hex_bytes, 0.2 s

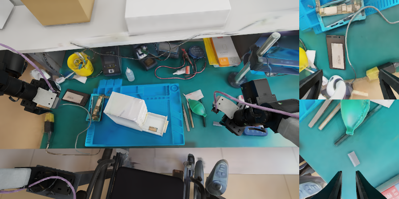R 237 608 156, -24 96 17, 63 3 77, 18. L -442 534 240, 16 98 11, -29 15 -94, 80. Camera 698, -8 92 39, 100 9 0

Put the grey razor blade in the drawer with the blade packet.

7F883382986279F64CB9D8008008008008008001A0
